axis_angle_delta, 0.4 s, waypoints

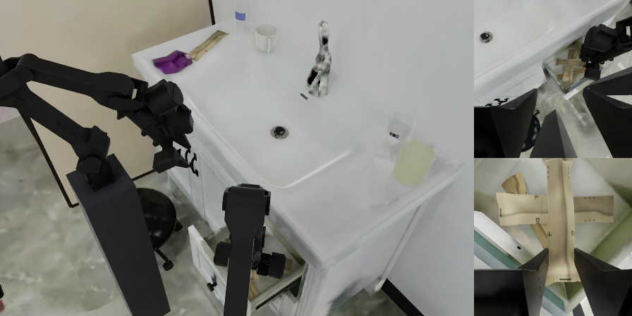R 247 -44 -205, 17 14 -98, 66 -75 1, 27. L 198 178 92, 44 -29 -85, -55 -83 0, 61. Camera -114 -497 890, 38 55 -74, 82 -57 0

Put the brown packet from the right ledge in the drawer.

right position: 0.4 -0.1 -0.5; rotation: -0.23 -0.40 -0.89 0.3; gripper: 5.7
left position: 0.0 0.0 0.0; rotation: 0.13 0.95 -0.28 0.1; gripper: 6.1
